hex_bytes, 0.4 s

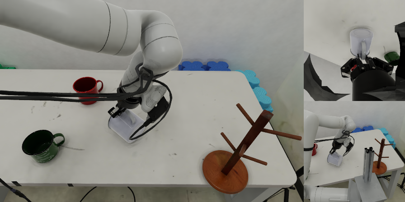R -103 515 440, -32 89 34, -65 5 -76, 27. Camera 637, 1 73 69, 100 -1 0

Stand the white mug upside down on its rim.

7F77FC805800800800FFF
